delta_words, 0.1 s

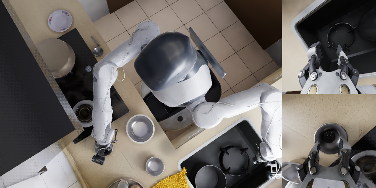R -226 1325 -68, -12 93 -34, -94 0 34, 60. L 717 1328 -154, 18 91 -37, -98 13 -15, 49. Camera 1574, 0 98 20, 100 0 0

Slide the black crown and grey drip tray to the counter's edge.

R left 4 up 32 near 2 tipaway 0 open 20 L right 0 open 1
